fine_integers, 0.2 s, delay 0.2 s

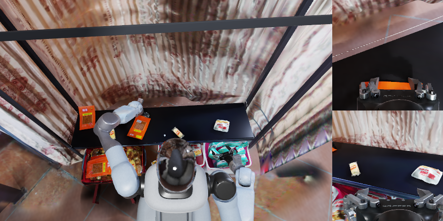R 298 -311 184, 77 26 -58, 31 -95 -2, 103. L 653 237 11, 29 -10 -95, -33 -95 0, 66. Camera -150 21 1424, 52 2 -86, 0 -100 -2
29833,-31120,18359,-26266,-4045,-13496,10340,65262,23676,1109,30146,-5064,4785,6598

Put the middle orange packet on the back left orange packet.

29833,-31120,18359,-26266,-4045,-13496,10340,59883,24568,1016,30489,-5188,3350,6494
